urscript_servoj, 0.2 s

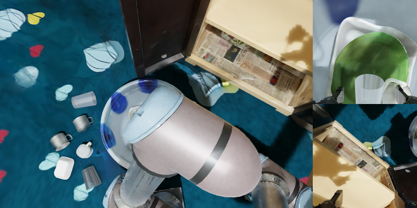R joints 45 -126 110 -93 -70 -42, 376 -274 622, 47 3 -88, -2 100 3, 87. L joints 49 -60 144 -161 -72 -50, 367 189 82, 5 38 -93, -14 92 37, 87. Camera 209 219 1101, 24 -4 -97, -14 -99 0
servoj([0.7848, -2.1930, 1.9231, -1.6285, -1.2137, -0.7249]) # right
rq_move(1) # right
servoj([0.8514, -1.0402, 2.5050, -2.8083, -1.2493, -0.8695]) # left
rq_move(2) # left

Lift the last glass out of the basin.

rq_move(0) # right
servoj([0.8875, -0.9022, 2.4979, -2.9467, -1.2426, -0.8352]) # left
rq_move(0) # left
